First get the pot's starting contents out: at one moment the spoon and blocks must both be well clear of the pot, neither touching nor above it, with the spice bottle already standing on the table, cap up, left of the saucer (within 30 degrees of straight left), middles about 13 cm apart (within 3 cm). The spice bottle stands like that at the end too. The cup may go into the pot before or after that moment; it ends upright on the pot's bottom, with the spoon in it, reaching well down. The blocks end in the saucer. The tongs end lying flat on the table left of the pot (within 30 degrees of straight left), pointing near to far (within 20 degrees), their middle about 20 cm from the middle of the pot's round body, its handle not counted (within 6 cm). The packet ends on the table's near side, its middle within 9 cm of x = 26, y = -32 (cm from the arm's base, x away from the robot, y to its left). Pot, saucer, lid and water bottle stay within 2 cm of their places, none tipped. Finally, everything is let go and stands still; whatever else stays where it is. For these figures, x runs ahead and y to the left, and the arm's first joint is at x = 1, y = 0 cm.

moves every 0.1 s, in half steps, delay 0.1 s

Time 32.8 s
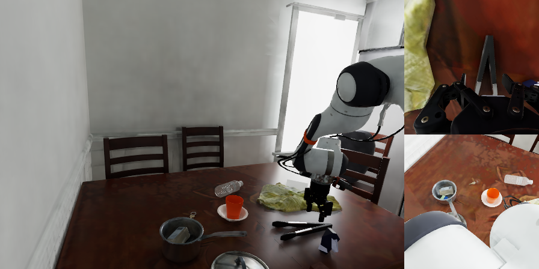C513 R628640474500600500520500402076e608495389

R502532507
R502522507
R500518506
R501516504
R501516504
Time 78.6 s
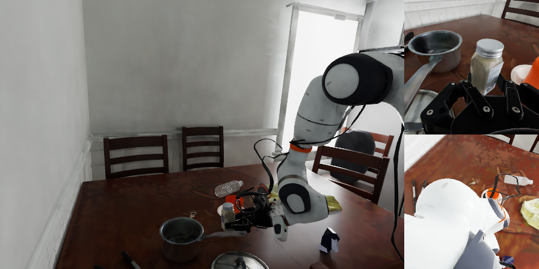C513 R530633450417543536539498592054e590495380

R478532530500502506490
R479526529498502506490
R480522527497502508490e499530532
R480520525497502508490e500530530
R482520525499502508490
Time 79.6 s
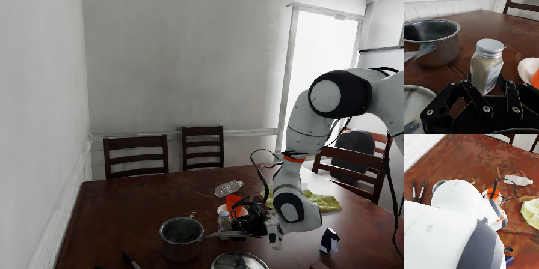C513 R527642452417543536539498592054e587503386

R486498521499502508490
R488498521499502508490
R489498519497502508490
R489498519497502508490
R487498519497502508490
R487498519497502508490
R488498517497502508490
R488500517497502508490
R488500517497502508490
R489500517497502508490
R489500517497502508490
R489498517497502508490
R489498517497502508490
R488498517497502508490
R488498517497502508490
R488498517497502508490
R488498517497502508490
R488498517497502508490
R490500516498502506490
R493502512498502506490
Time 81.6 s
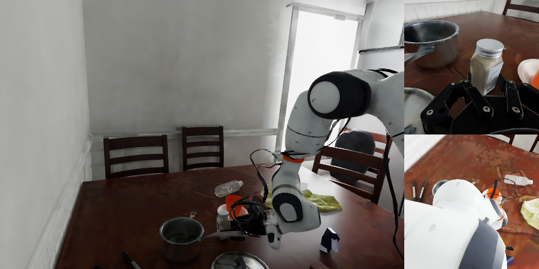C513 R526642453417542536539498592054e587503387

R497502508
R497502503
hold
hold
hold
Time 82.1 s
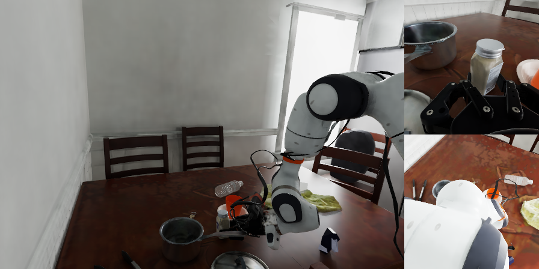C513 R526642454416540537539499592054e587504388

hold
hold
hold
hold
hold
R500500500500500500517
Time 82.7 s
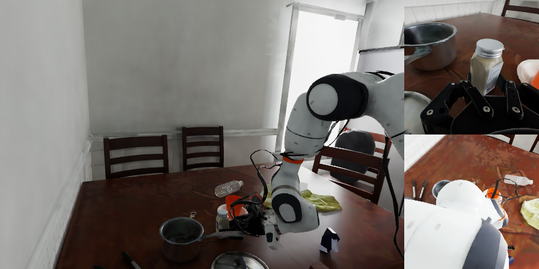C513 R526642454416540537540500592054e587504388

R500500500500500500517
R500500500500500500517
R502500501500500500512
R503502499
R503504497
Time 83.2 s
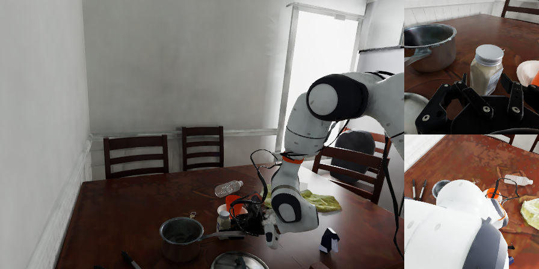C513 R525641454416539537540500592071e587504388

R503504497
R503504497
R503504497
R503504497
R503504497
R503504497
R519480490
R533454484
R549410475
R560366469
R550344463501486492500
R537338458503476486500
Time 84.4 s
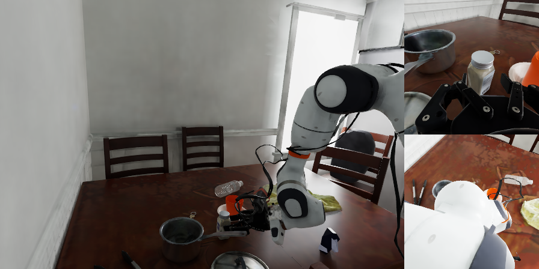C513 R530634454416539537540500592071e591498384

R511372457505464481500
R495410460506456477500
R484452462507452475500
R479482469508448473500
R474496478508448471500
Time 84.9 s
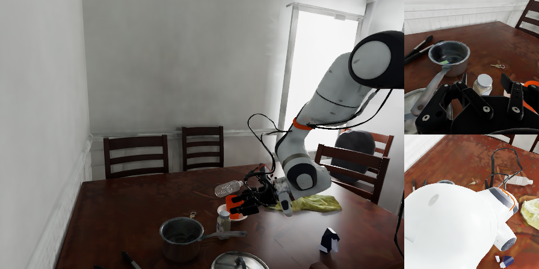C513 R531614449413546518517494598071e599485372

R469500485508448471500
R468502488509448469500
R467504492511448470500
R468508495511448470500
R467508497511448470500
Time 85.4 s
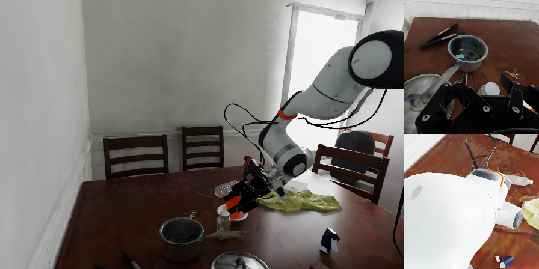C513 R526612444419559493483489598071e598486372

R467510497510448472500
R465508496510448472500
R465506496510446474500
R465506496510446474500
R465504496510446474500
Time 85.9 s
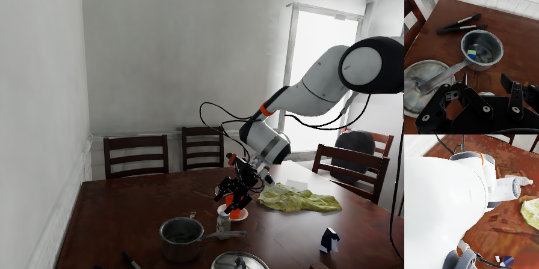C513 R520613442435572474452488587071e593488373

R465504498511446474500
R465504498511444474500
R463504497511444476500
R463504497511444476500
R462506499513444475500
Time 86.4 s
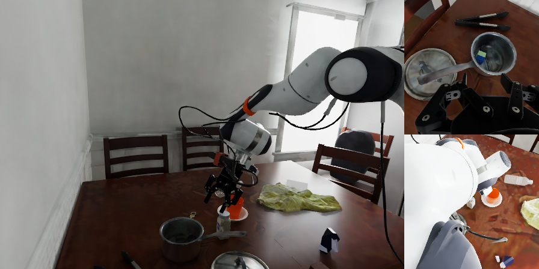C513 R513613439456581461425491565071e587493375

R461506501513444475495
R460504500515444476495
R460504500515444478494
R459504502516444478500
R459504502516442478500
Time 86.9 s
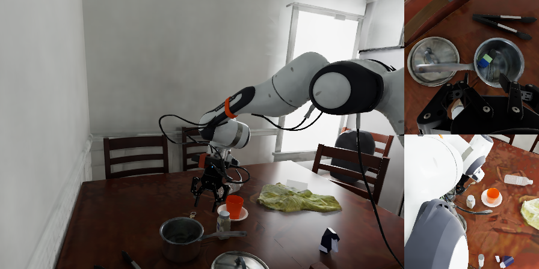C513 R506613436480588457407497537065e579499376

R457504501516440480500
R455502501518438481500
R452502502517438483500
R452502502517438483493
R450502503517438483493
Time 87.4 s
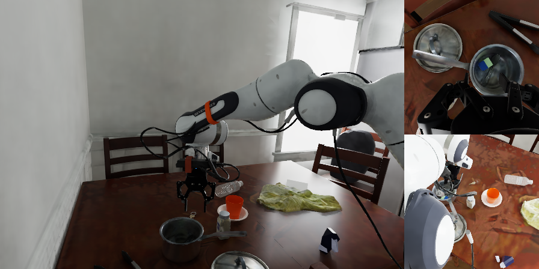C513 R498614433503592461400505505064e570507375

R450502503519438483492
R448502502519438483500
R451518499518440485495
R458530500516446486500e458562491
R470534502512454490500e466554494
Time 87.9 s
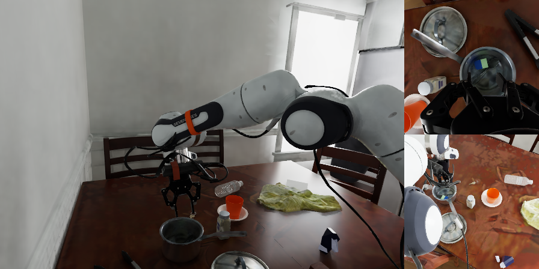C513 R490616431521594474405514472054e563516373

R483534505509468493500
R492528510506480496500
R495522513505486498500
R495518513505488498500
R493514512506490500500
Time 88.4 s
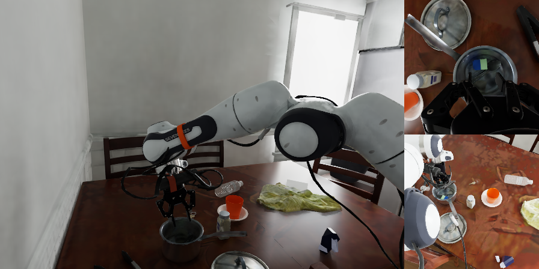C513 R489623430528594479410518461052e559521373

R493514512506490500500
R494514511506490500500
R495514509506490500500
R495510507506490500500
R495504507504490499500
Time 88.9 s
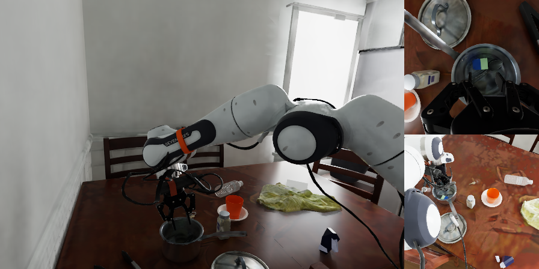C513 R489626430528594480410518461052e559522373

R496500505504490499500
R495496507504492499500
R495496507504492499500
R495496507504492499500
R495496507504492499500
R495496507504492499500
R494496504504492499500
R495496502504494499500
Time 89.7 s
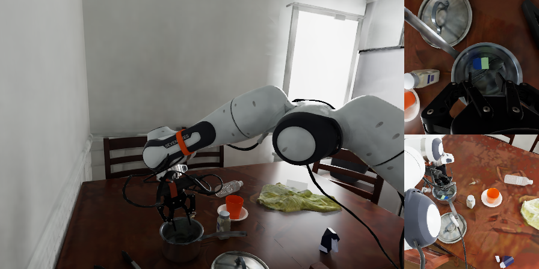C513 R489627431528594481410519459052e558523373

R495496502
R496496501
R497496503
R497496503
R497496503
R497496503
R499496504
R499496502
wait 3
R504510499499490504500
R508524496497482509500
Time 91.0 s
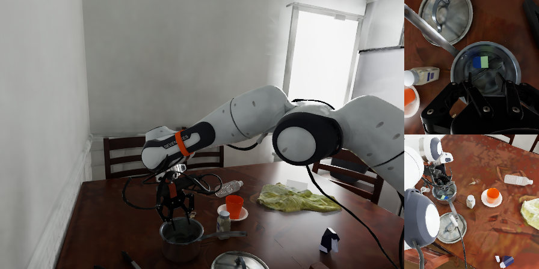C513 R488627431529594483411519458052e558523373

R513538492494480511500
R521548484492480510500
R523542478493486508500
R521536478494492506500
R521528478494496504500
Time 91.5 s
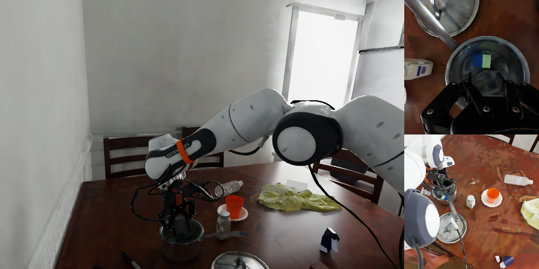C513 R489635431526595485416514447052e558523373

R519524477494500504500
R516514480494502504500
R513512481495502502500
R513510481495502502500
R512512483495502502500
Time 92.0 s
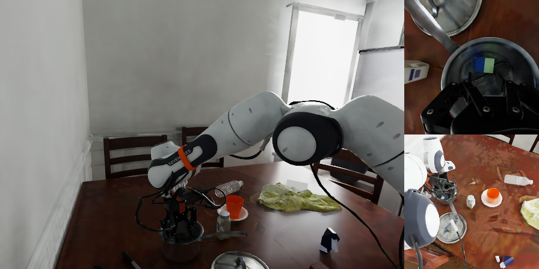C513 R491640430526595485417514446052e558523372

R512514483495502502500
R512516483495502502500
R510516484497502503500
R510516484497502503500
R507512486497502503500
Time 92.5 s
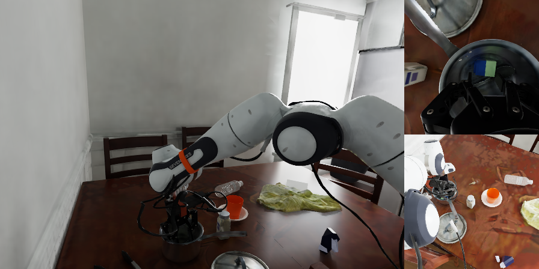C513 R492643429526595485417514445052e558523372

R507506488495502502500
R505502487495502502500
R504500489495502502500
R504500489495504502500
R504500489495504502500
R504500489495504502500
R504500489495504502500
R504500489495504502500
R504500489
R503498491
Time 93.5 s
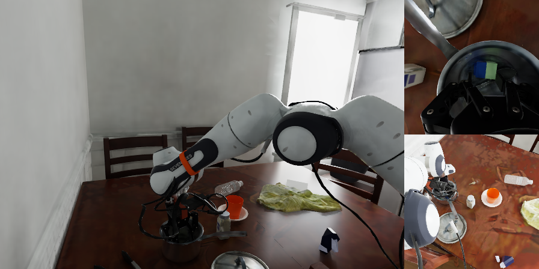C513 R493644429526595484417513445052e558523373

R500496494
R500494494
R498494493
R498494493
R498494493
R498494495
R499494496
R499494496
R501494496
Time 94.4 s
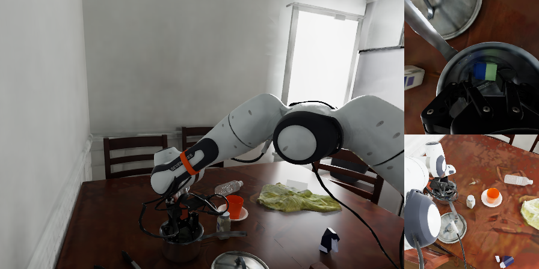C513 R493645428525595483417512446052e558523373

R499496496
R499496496
R499496496
R501496496
R501496496
R501496496499500502460
R501496498499500502460
R501496498499500502460
R501496498500500500460
R501498498500500500460
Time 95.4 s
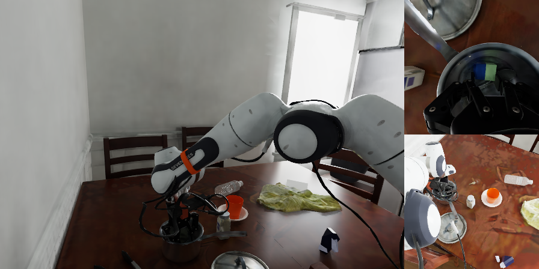C513 R493644428525595483417512446043e559522373

R501498498500500500460
hold
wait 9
R495474502
R491446507
R490402511
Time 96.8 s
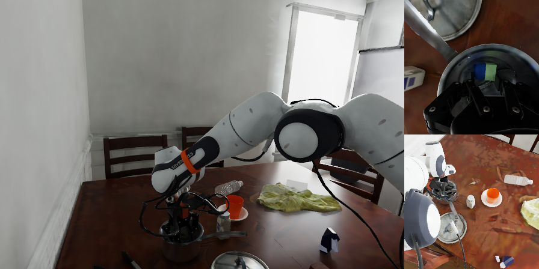C513 R493643428524595483417511446043e559521373

R490366511
R507348515499492497490
R524344522499484497490
R557386529501470498490
R585428535503458497490
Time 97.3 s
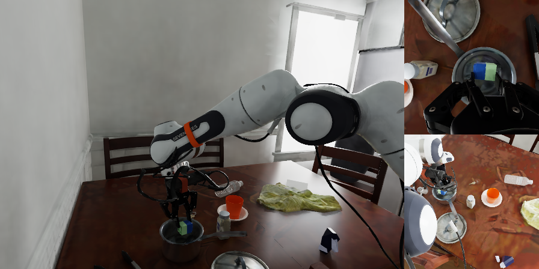C513 R491620430522596483418509443043e563512370

R580470527504466495490
R587492525503462497490
R588502528506456500490
R598502534506448502490
R607496534508444503490
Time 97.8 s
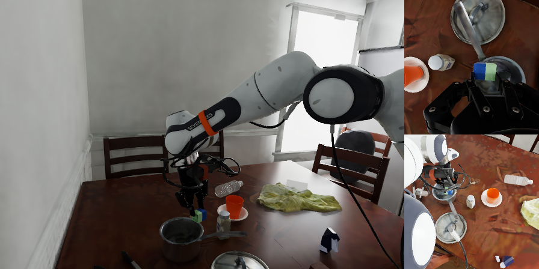C513 R503614435524596490434509426043e571501368

R610492536506442502490
R611488534508442503490
R609488533507442505490
R607488533507442505490
R607488533505442504490
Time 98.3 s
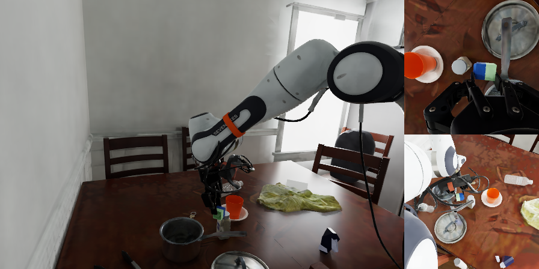C513 R521615441523597500462509408043e580492366

R607488533505442504490
R603498533508442503490
R600508534508442503490
R574508525506456502490
R558530521506466502490
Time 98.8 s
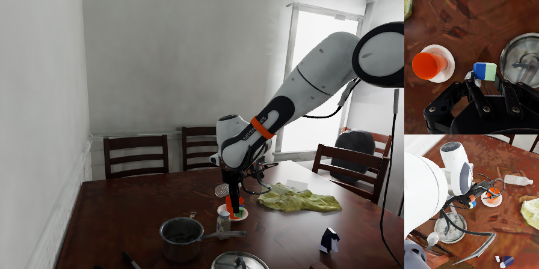C513 R539616446517598509494510401043e590485364

R543548522506470502490
R541566523506470500490
R530582524504478499490
R518588526503486497490
R506586525503492497490
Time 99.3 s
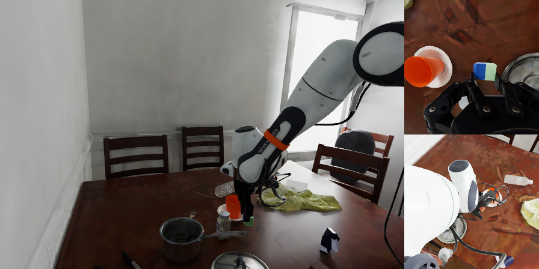C513 R547626446513598513509512401043e592485365

R499576527503494497490
R496556528503494497490
R495544530503496497490
R494536534503496497490
R493532536505496498490
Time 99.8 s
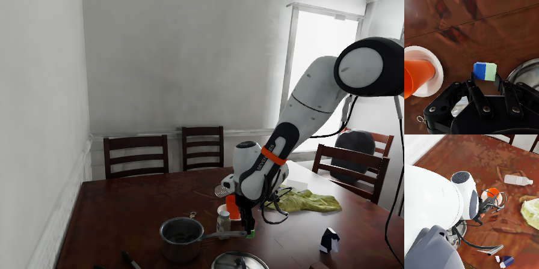C513 R548637445513598512511511401043e588490370

R493530536505496498490
R494530534505496498490
R494528534503498497490
R494528534504498495490
R494526534503498497490
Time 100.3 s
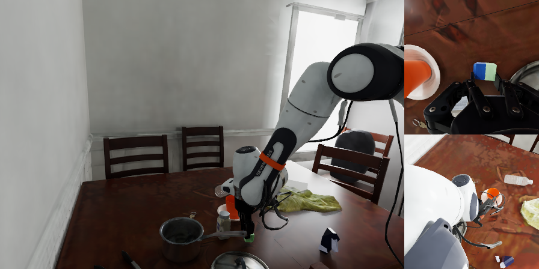C513 R548641445513598512512511401043e586492372

R494520534
R494516534
R494512534
R492508533
R493508531
